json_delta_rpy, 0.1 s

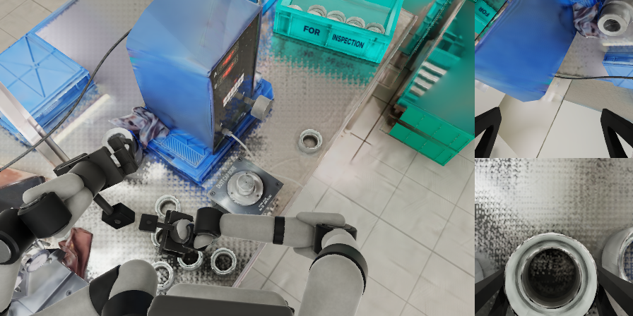R 239 194 23, 3 56 -83, 100 -5 1, 69. L 281 238 446, 78 -4 -62, -29 86 -42, 89. Camera -38 -20 1115, 44 3 -90, 7 -100 1

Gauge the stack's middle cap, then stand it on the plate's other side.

{"right": {"position": {"x": 0.3, "y": 0.2, "z": -1.6}, "grip": 0.31}}
